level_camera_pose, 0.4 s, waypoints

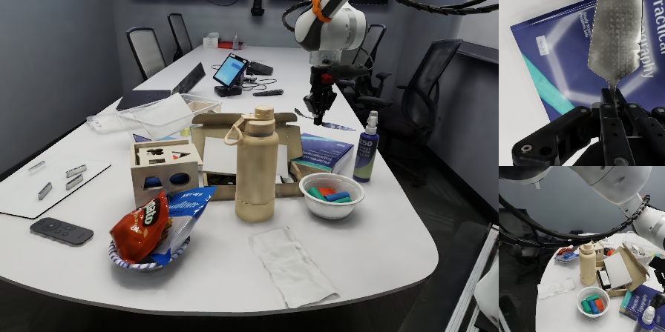R 224 324 1005, 2 100 0, -78 1 -63, 7. Camera 457, 1 44 90, 100 -3 0
R556581501502600500422501437007

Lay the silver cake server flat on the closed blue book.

R558594505501600500424500435000
